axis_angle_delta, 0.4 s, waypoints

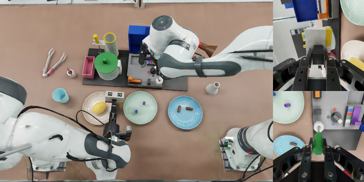R 336 -88 210, 0 -9 -100, 100 -8 0, 22. L 167 152 150, 97 -2 -24, -23 15 -96, 22. Camera -81 26 1034, 34 1 -94, 0 -100 -1

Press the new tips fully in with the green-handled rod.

right position: -0.1 -1.3 -0.4; rotation: 0.91 0.07 0.40 1.0; gripper: 0.0
left position: -0.1 0.7 -0.1; rotation: -0.92 0.19 0.34 8.4; gripper: 0.0
